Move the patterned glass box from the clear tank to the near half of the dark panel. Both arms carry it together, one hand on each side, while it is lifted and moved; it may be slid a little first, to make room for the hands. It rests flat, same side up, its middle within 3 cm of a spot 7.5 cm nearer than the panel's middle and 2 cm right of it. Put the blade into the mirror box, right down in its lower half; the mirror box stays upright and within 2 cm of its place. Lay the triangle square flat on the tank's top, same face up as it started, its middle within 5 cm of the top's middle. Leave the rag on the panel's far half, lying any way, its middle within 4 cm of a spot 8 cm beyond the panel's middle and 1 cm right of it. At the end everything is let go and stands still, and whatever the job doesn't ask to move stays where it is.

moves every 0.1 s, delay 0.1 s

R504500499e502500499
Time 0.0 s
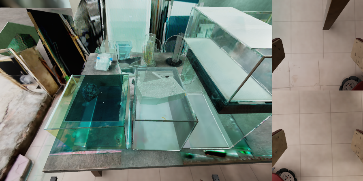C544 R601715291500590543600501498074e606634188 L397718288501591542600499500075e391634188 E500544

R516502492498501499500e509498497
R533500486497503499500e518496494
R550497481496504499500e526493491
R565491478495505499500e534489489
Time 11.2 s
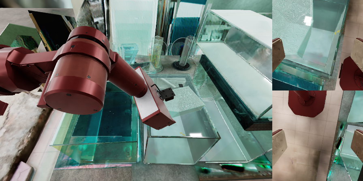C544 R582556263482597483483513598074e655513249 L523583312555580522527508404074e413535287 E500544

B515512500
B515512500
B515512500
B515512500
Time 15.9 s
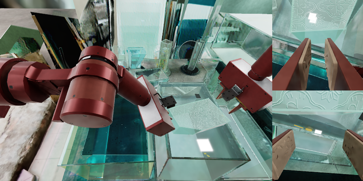C544 R580595327503599517467485593054e634518272 L525591312555581523528509404013e415537288 E500544

R500510500 L500513500
R501509500 L500513500
R500509500 L500512500
R500506500 L500509500
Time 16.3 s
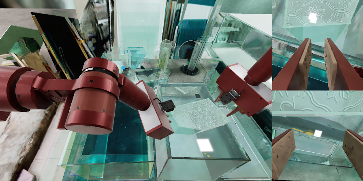C544 R580598327503599517467485593054e635519273 L525596312554581523528509404013e414540289 E500544

R500505500 L500508500
R500506500 L500508500
R500506499 L500508500
R500505500 L500507500
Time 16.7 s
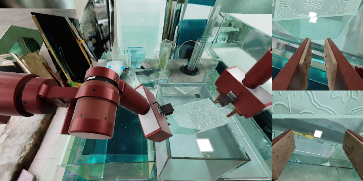C544 R580600327503599517467485593054e635520274 L525599312554581523528509404013e414541289 E500544

R500505500 L500507500
R501504500 L500506500
R501504500 L500505500
R500503500 L500504500
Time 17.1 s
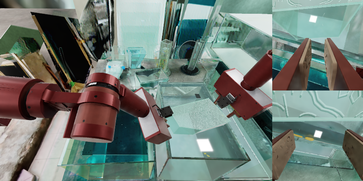C544 R580602327503599517467485593054e635521274 L525602312554581523528509404013e414543289 E500544

R498502499 L502503501
R497501499 L503501501
R497500499 L503500500
R497500499 L502500500
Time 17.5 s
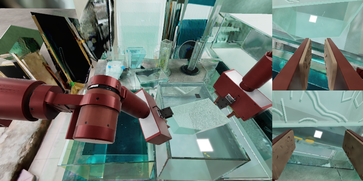C544 R579603327503599517467485593054e634521274 L526603312554581523528509404013e415543289 E500544

R497500499 L502500500
R497500499 L502500501e503494499
R498500499 L502500501e503494499
R498500499 L502499501
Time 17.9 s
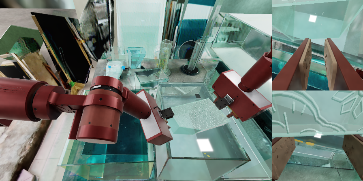C544 R578603327503599517467485593054e634521275 L526604312554581523528508404013e416543289 E500544

R497500499 L502500500
R498500499 L502500500
R498500499 L502500500
R498500500 L502500500
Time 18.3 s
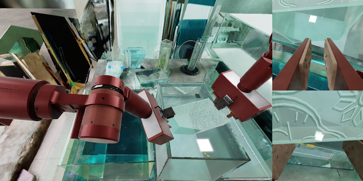C544 R578603326503599516467486593054e633521275 L527604312554581523528508404013e416542289 E500544

R498500500 L502499501
R498500499 L502499501
R498500499 L502500500
R498500499 L502500500
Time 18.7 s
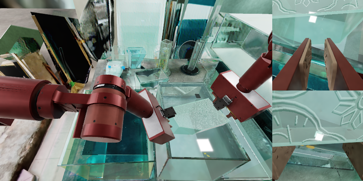C544 R577603326504599517467486593054e633521275 L528604312554581523528508404013e417542289 E500544

hold
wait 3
R498500500 L501500500
R497500499 L503500501
R496500499 L503500501
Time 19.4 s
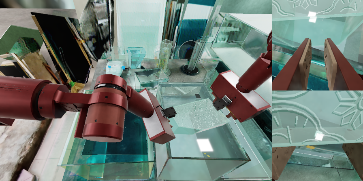C544 R577603326505598517468486594054e632521275 L528604313554581523528508404013e418542288 E500544

R495500499 L504500500
R495498499 L504497500
R495496499 L504495501
R495491499 L503491501
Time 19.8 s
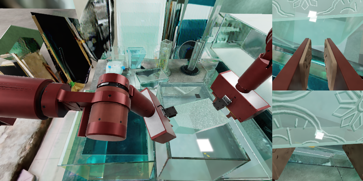C544 R578603326506598517469486594054e632520275 L528604313553582523527509404013e419541288 E500544

R495487498 L502487500
R495485499 L502484500
R495485499 L502484500
R495491499 L502490500
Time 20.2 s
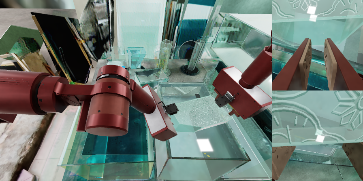C544 R578598326506598517469486594054e632519275 L528599313553582522527509404013e419540288 E500544

R495497499 L503496500
R496499499 L503498500
R496500499 L502498500
R495500499 L502498500
R495499499 L502498500
R495499499 L503498500
R495500499 L503498500
R490500499 L496498500
R485499499 L490498500
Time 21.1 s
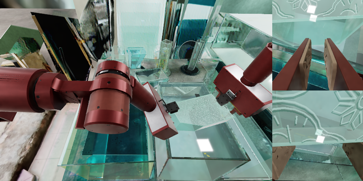C544 R577597326506598517469486594054e631518274 L528598313552582522527509404013e419539288 E500544

R482499499500501502500 L488498501
R482499498 L488498501500501499500
R482500498 L488498501
R482500498 L487498501
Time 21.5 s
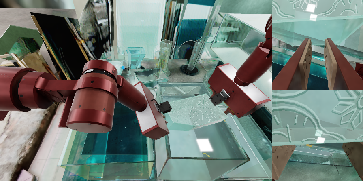C544 R571597325506598517469486594054e627517276 L521598313553582522526509404013e412539289 E500544

R482499498500501501500 L487499501500501499500
R482499498 L488498501
R488500499 L494498501
R487500499 L493498501500501500500
